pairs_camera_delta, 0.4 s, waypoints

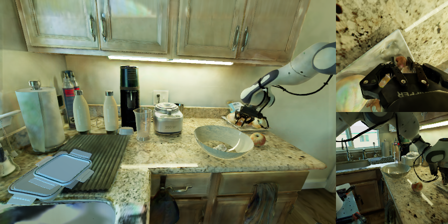R 553 91 1063, -18 80 57, -87 -40 29, 36. Camera 439, 5 -95 -32

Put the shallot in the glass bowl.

position x=-9 y=-41 z=-89 rotation rx=+0.0 ry=-3.2 rz=-3.0 grip=-36
